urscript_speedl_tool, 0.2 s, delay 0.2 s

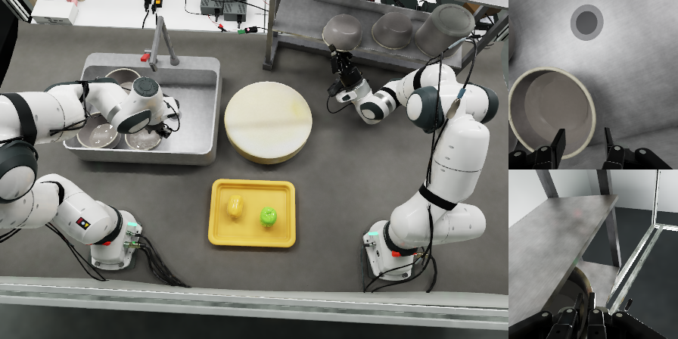R 317 942 861, -60 -56 57, -58 -20 -79, 9. L -371 1092 560, -19 98 7, 91 21 -37, 47. Camera 1220, 1 94 35, 100 -1 0

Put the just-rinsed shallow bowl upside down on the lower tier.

speedl(in_tool([-0.006, -0.001, 0.001, 0.00, 0.00, 0.00]), a=5) # right
rq_move(254) # right
speedl(in_tool([0.000, 0.000, 0.000, 0.00, 0.00, 0.00]), a=5) # left
rq_move(124) # left
